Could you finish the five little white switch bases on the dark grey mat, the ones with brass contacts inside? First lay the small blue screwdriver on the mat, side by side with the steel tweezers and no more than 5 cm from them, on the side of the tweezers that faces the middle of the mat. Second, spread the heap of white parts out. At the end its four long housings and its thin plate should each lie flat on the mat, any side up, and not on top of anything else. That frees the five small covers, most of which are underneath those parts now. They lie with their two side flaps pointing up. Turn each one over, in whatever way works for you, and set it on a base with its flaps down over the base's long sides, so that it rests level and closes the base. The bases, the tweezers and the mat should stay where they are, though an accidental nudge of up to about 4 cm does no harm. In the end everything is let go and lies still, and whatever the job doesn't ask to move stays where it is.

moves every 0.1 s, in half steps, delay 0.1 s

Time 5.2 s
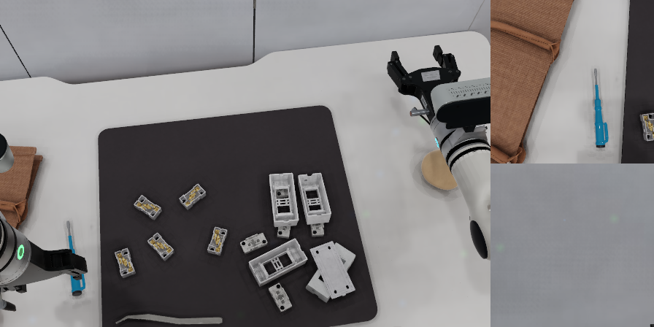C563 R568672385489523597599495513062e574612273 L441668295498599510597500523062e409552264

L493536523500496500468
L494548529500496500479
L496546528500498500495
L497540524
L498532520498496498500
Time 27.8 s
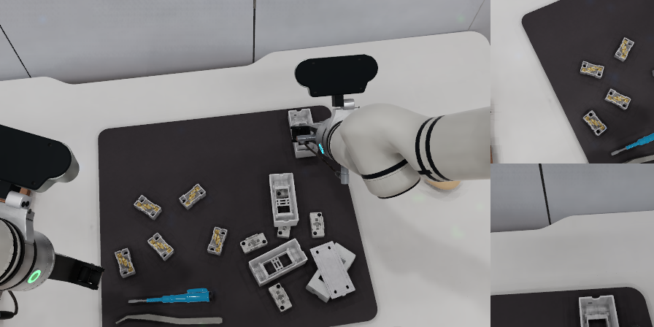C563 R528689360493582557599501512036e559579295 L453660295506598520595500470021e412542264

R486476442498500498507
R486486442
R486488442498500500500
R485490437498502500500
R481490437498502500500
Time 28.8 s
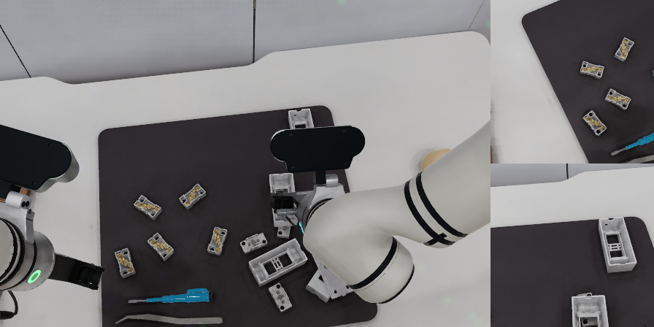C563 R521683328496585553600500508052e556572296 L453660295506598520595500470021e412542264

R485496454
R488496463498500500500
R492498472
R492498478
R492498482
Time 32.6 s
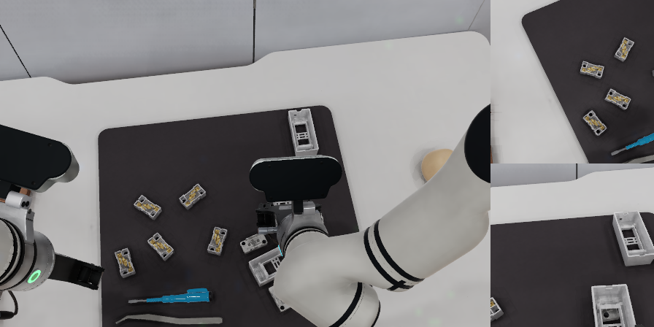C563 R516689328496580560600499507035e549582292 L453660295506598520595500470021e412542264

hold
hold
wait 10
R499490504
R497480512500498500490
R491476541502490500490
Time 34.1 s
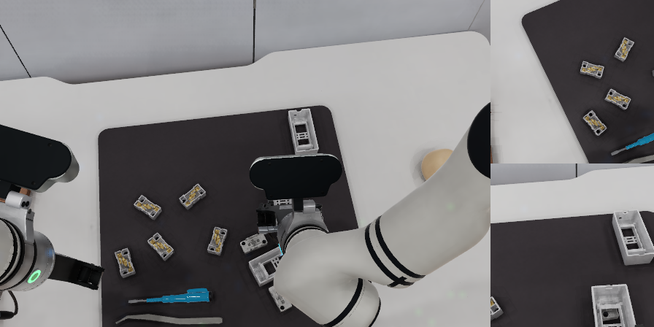C563 R516689328496581558600499508035e550581292 L453660295506598520595500470021e412542264

R487476569502486500490
R493480562502492500490
R493488562502492500490
R488498567502486500490
R489498581504488501490
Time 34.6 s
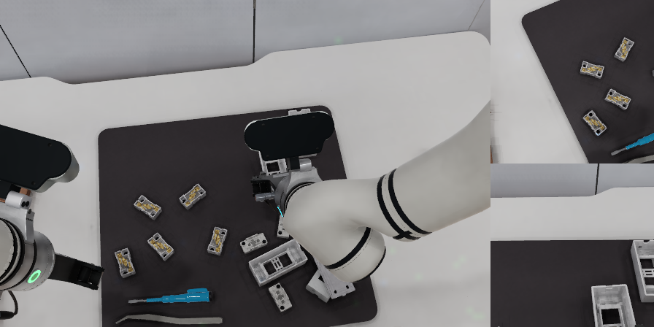C563 R513686341490581557598499519035e552576294 L453660295506598520595500470021e412542264

R496500548502494500490
R492508545500494502490
R486518554498486500490
R493510550502492502490
R491518523
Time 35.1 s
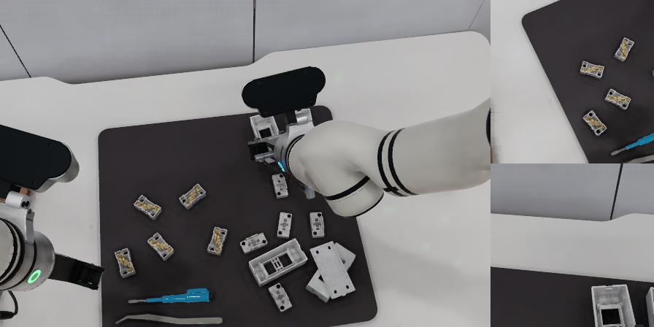C563 R511688356484581557596499528035e552579293 L453660295506598520595500470021e412542264

R496532509500498500490
R497526505
R495520497
R498510498498500500514
R500504498500500500514
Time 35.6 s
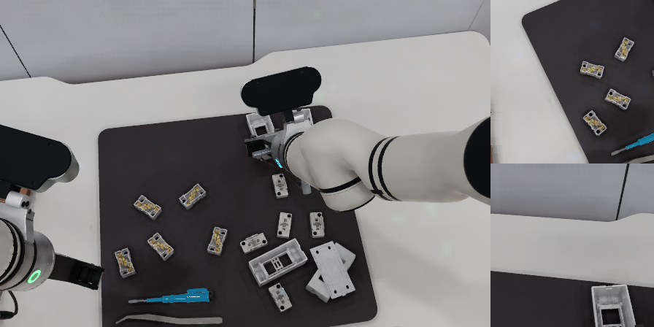C563 R510693359483581557596500529035e551584291 L453660295506598520595500470021e412542264

R500502498500500500512
hold
hold
hold
hold
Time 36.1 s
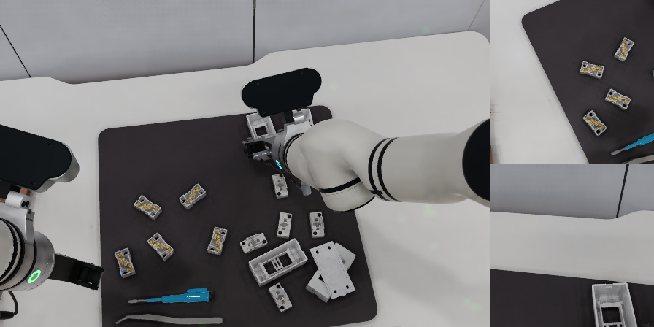C563 R510693358483581556596500529047e551584291 L453660295506598520595500470021e412542264

R500484500
R500468498
R507452487500498498505
R518448475498498498505
R524462456497498497500
R529474449497500497500
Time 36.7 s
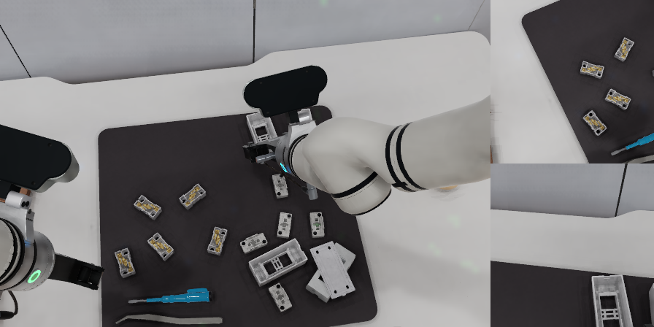C563 R511686352483582554595500530051e554575295 L453660295506598520595500470021e412542264

R528486447497498497500
R530490445494498499500
R533494440494500499500
R532496437495500497500
R530496435495500497500
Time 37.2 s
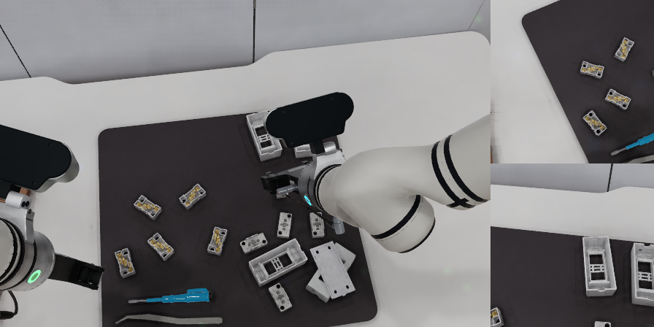C563 R518683337484585550595500531052e562570297 L453660295506598520595500470021e412542264

R528494435492500498500
R530494437492498498500
R530494439494498499500
R530496435495500497500
R531496433495500497500
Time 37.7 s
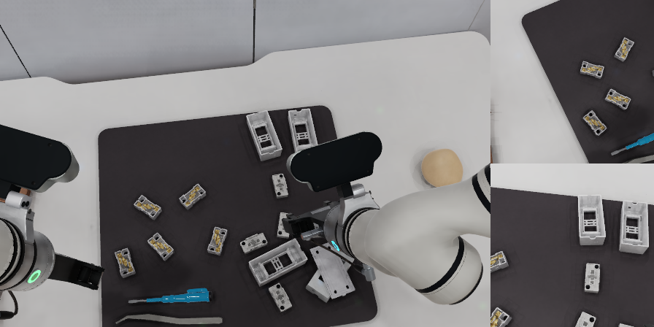C563 R525682320485588545595500532052e567569298 L453660295506598520595500470021e412542264

R529496433494498499500
R531496433492500498500
R531496433493500496500
R528496438495498497500
R524498444494498499500
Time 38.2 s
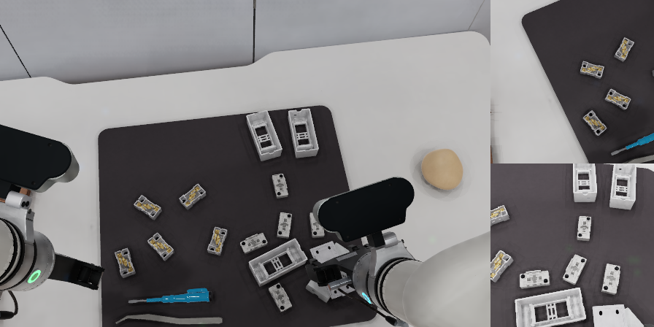C563 R532681303486590540594499533052e571571298 L453660295506598520595500470021e412542264

R518500453
R514500462496500499500
R511500470
R509498475
R509500479496500499500
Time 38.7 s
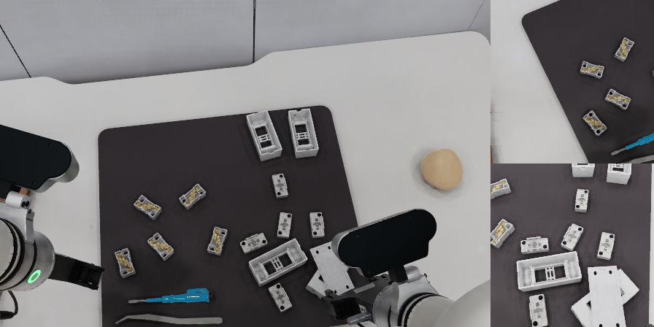C563 R536681294487592538594500534052e572574297 L453660295506598520595500470021e412542264

R506500481
R507500485
R507500485
R506500483
R505500485498500500500
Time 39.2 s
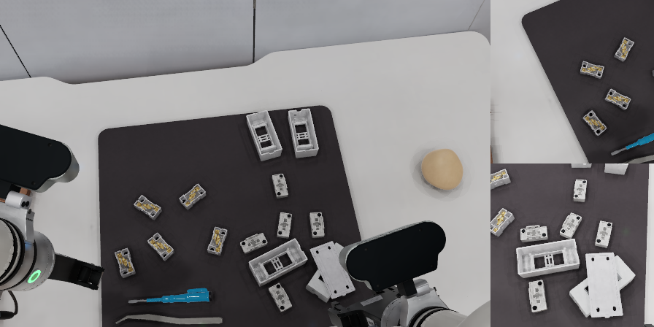C563 R537681290487592537594500534052e573576297 L453660295506598520595500470021e412542264

R504500493
hold
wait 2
R494506519
R485512540
R481516559
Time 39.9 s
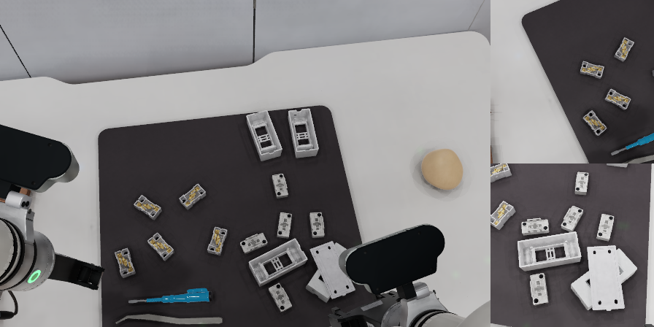C563 R537682290487593535594500534052e573576297 L453660295506598520595500470021e412542264

R481518557
R486514548
R488510538
R492514527
R493514521
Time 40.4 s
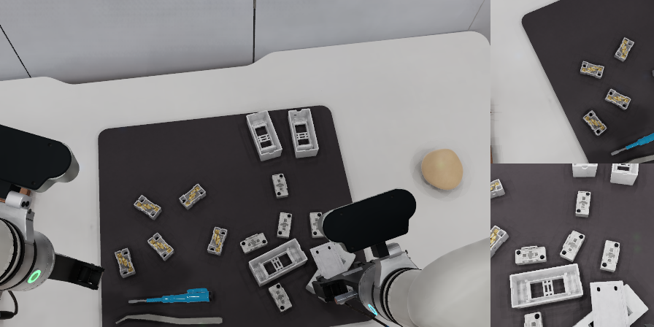C563 R533686301487593536594500534052e572573297 L453660295506598520595500470021e412542264

R496516511
R496514507
R497514505
R497510503
R500512502
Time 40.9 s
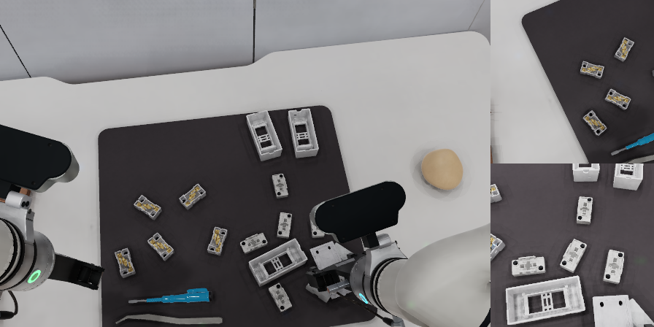C563 R532689304487592536594500534052e571574297 L453660295506598520595500470021e412542264

R500514500
R500512500
R500506498498498500460
R500502498500498500460
R500502498500500500460
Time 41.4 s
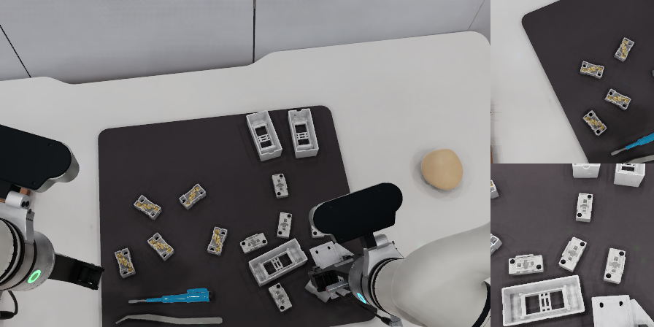C563 R532691305487592536594500534038e571575297 L453660295506598520595500470021e412542264

R500500498500500500467
R500500498498500500467
R500500498498500500467
hold
hold
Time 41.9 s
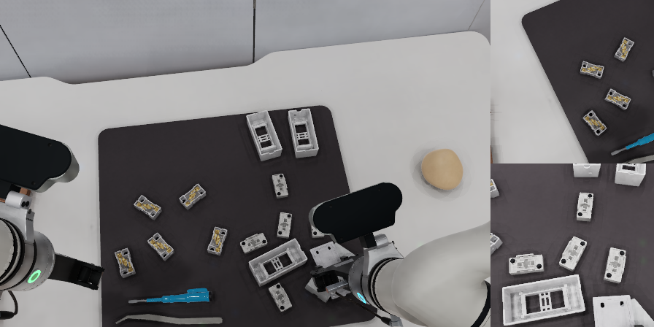C563 R532691304487593535594500534034e571575297 L453660295506598520595500470021e412542264

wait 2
R493490505
R487478512
R468476536504496501490
R453480555504494501490
R459486548
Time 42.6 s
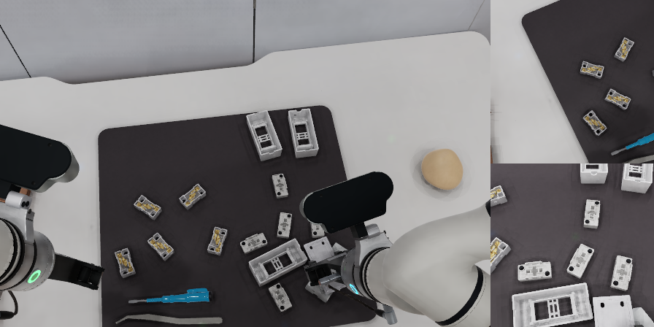C563 R528688307487593534593500536034e568571297 L453660295506598520595500470021e412542264

R455494548504496501490
R450504551502494498490
R442502559502494500490
R459500540
R459500540502496500490
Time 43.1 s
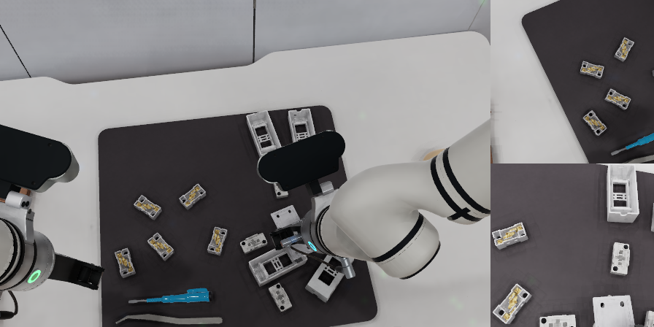C563 R517688319486593534592500539034e559567297 L453660295506598520595500470021e412542264

R453504545502494500490
R438500558503494503490
R459502536
R457506536502498502490
R456516544500494498490
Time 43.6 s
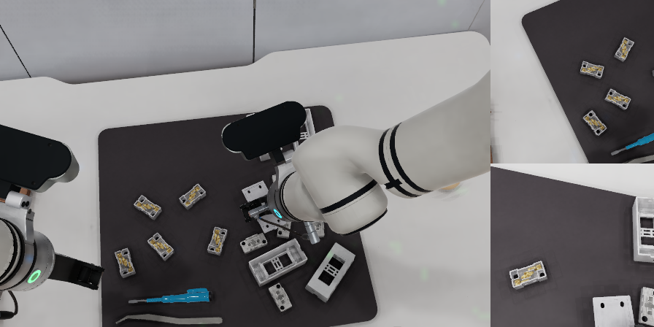C563 R507689329484593534590500543034e550568295 L453660295506598520595500470021e412542264

R454512541
R469522520
R490536510500500500490
R499532504
R502522498
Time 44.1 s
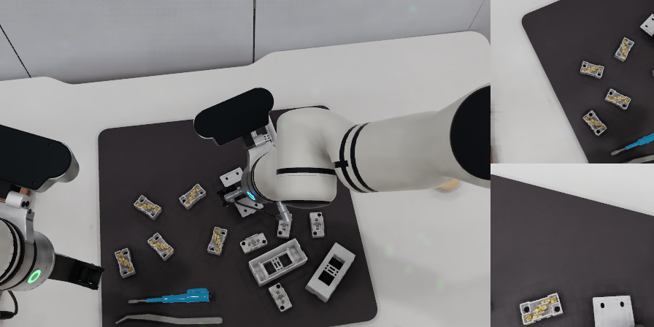C563 R500694336483592534589500546034e545577291 L453660295506598520595500470021e412542264

R502510498500502500515
R502504500500502500515
R502502500500500498513
hold
hold
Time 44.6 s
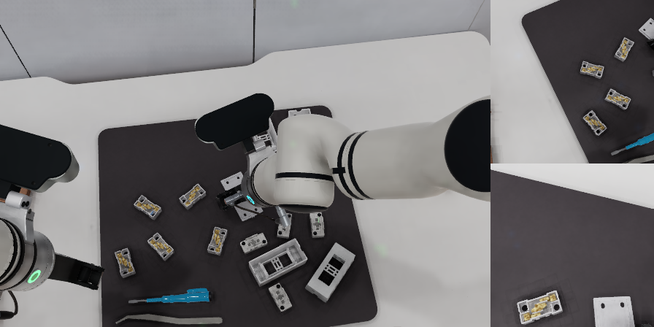C563 R500696336483593534589500545047e545579291 L453660295506598520595500470021e412542264

hold
hold
R502488498
R503474495498500500500
R507458479495500497500
R513452466493502496500
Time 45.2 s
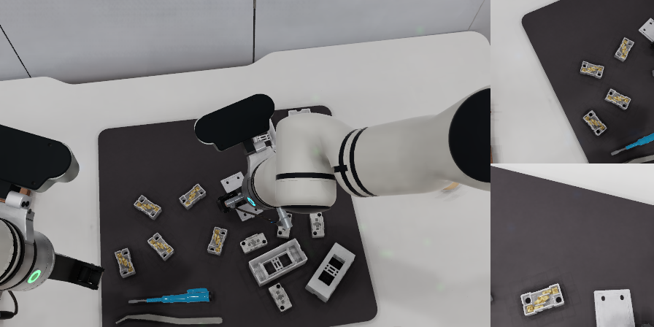C563 R500694333484593532589500545047e545576292 L453660295506598520595500470021e412542264

R517460450489500494500
R522468445488502491500
R517474448489504494500
R516478452491502494500
R513482458491502496500
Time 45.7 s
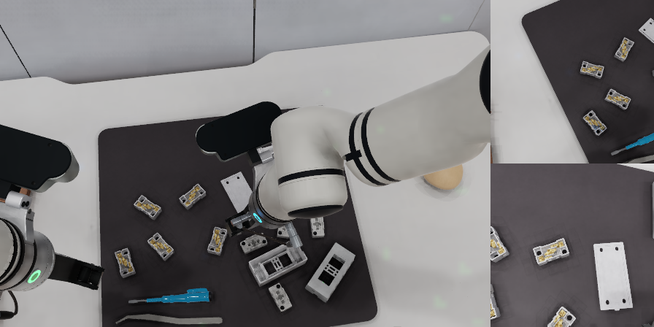C563 R505686319490597522590500543047e546564294 L453660295506598520595500470021e412542264

R512484464493502496500
R510486473495502497500
R506490481497500497500
R505492485497500497500
R507492485
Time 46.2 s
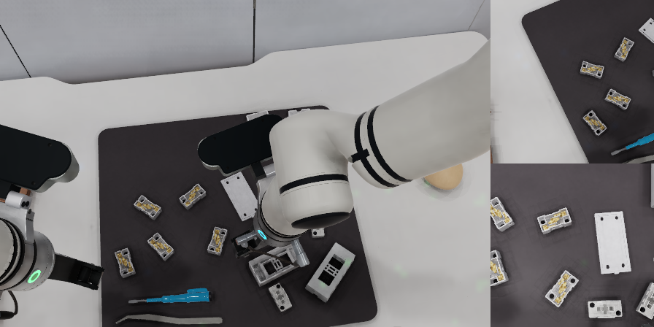C563 R507684311493598516591500542047e546560294 L453660295506598520595500470021e412542264

R505492487496502499500
R504494491
R504494491498502500500
R506496489498500498500
R503494495
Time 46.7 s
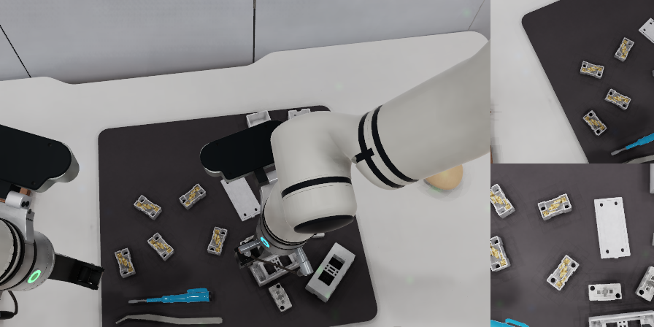C563 R508683307494599513591500541047e546558294 L453660295506598520595500470021e412542264

R500496498
hold
hold
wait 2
R495512515
R490524528
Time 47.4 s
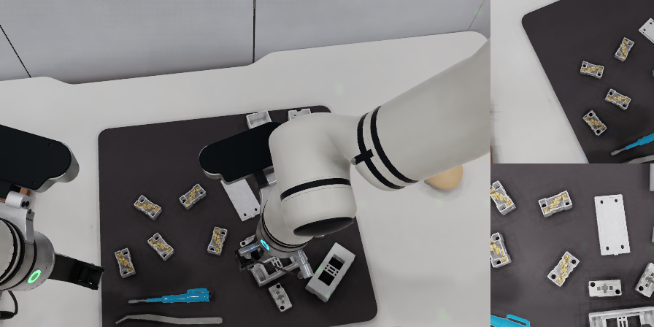C563 R508682307494599514591500541047e546558294 L453660295506598520595500470021e412542264

R488538528
R491542523
R492538517
R496528509
R497524503
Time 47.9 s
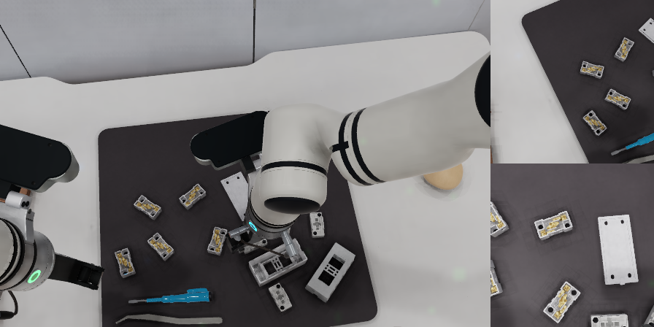C563 R505689315494599514591499541047e546568293 L453660295506598520595500470021e412542264

R498524502
R498522500
R498520498
R498518498
R498514498
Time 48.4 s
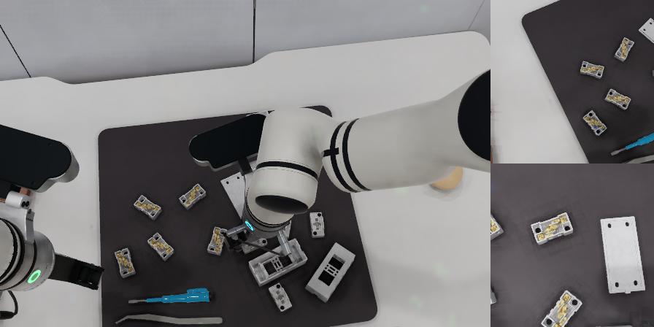C563 R504694316494599514591499541047e545574292 L453660295506598520595500470021e412542264

R501514496
R501516496
R501512494
R501506494498502500460
R501504496498502500460
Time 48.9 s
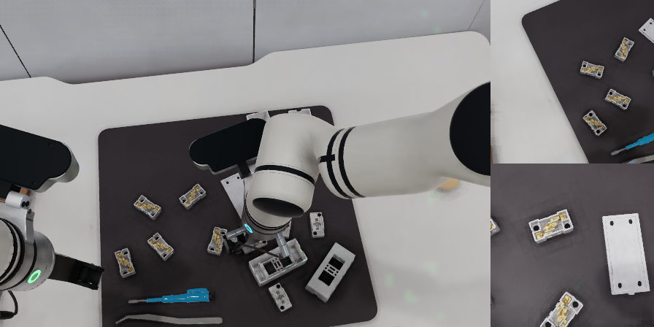C563 R504696316494599514591499541042e545576291 L453660295506598520595500470021e412542264

R500504498498500500466
R501504496498500500466
R501502496500500500466
R501502496
R501502496
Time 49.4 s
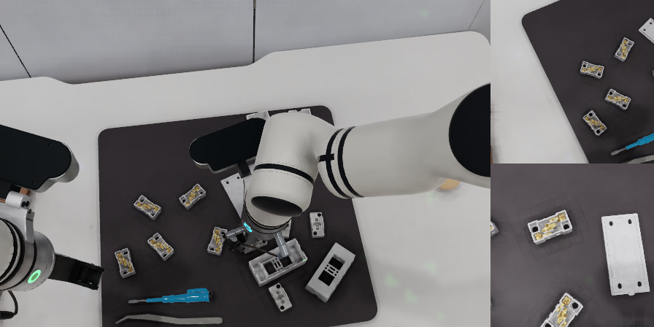C563 R504696316495599514592499540035e545576291 L453660295506598520595500470021e411542263

R501502496
R501502496
R501502496
R501502496
R501502496
R501502496
R501502496
R501502496
R501502496
R501502496
R501502496
R501484496498500500490 L497496497504500493500
R499466494496500501490 L493490494507500485500
R496452491492504509490 L482484488511500476500
R494450489489508514490 L478482487515498470500
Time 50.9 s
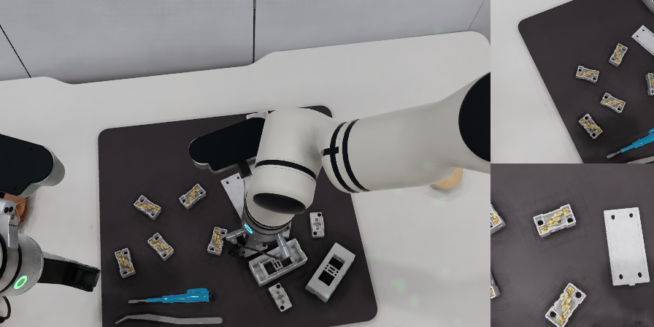C563 R504693314493599511592502540035e547574293 L454658294514596524595494468021e408541258

R492462478482512519490 L471480483515494468500
R494474470478514524490 L473478484517496467500
R497482465474516525490 L474478486518494465500
R498482463474516525490 L475476491518494465500
R498478469474518525490 L501476494517500467511
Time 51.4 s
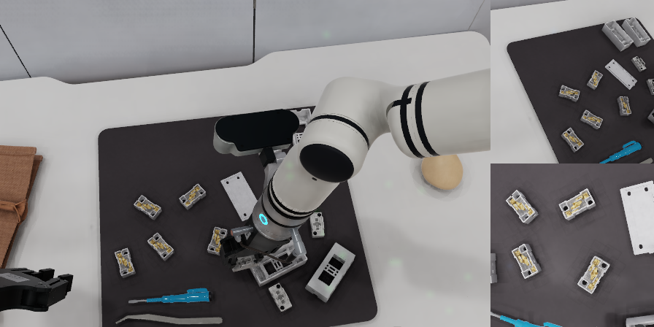C563 R500685305474596494592526529035e561571297 L449653291541583538590471467021e400537243

R498472469472518525490 L519480496517500467511
R501468478475518523490 L547484498515500466507
R503466478475516521490 L564488499515498466500
R503476486483512515490 L551492501509498477500
R503476488484510515490 L547494500507498479500
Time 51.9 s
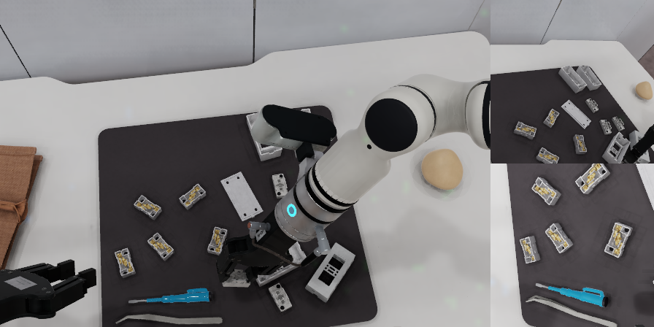C563 R498677297453586479587549509035e578576296 L458648291562562549579453460031e396546241

R498466483482510519490 L562486507514500474500
R501476488483510515490 L553492503509498477500
R504472491483512515490 L551494501509498475500
R500458492479514520490 L562488505514500472500
R503468495484510515490 L553490501509500477500
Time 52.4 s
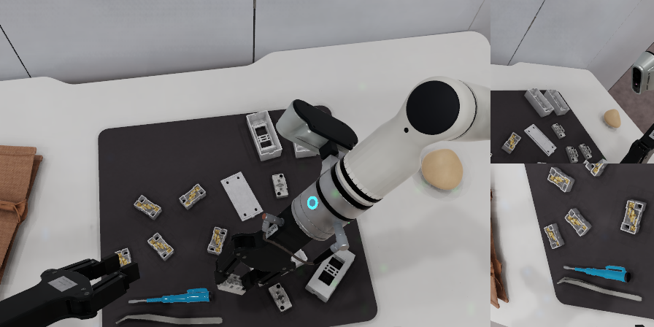C563 R496668293439574471578562493035e587581293 L471645292572543554568442455031e394560241

R508464500483510515490 L550486496509500475500
R504442499477512522490 L556480498515500468500
R508436502474516525490 L557476490518500465500
R508438500474516525490 L550472486518498465500
R513436507472516525490 L545470483516498465500
